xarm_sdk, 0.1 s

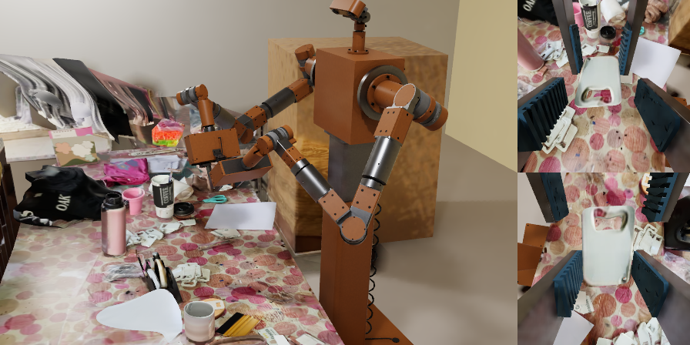R 475 40 249, -6 42 -90, 99 16 1, 42. L 467 87 262, 13 -76 -64, -99 -17 0, 57. Camera 945 1677 904, -32 -88 -34, -94 34 0
right.set_servo_cartesian([475.3, 40.2, 249.2, 179.4, -25.3, 99.7])
right.set_gripper_position(402)
left.set_servo_cartesian([466.8, 87.2, 261.8, -179.8, -50.4, -80.3])
left.set_gripper_position(554)

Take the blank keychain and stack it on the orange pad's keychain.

right.set_servo_cartesian([476.3, 37.7, 246.7, 179.6, -25.2, 99.8])
right.set_gripper_position(377)
left.set_servo_cartesian([467.6, 83.9, 259.0, -179.7, -50.4, -80.5])
left.set_gripper_position(556)
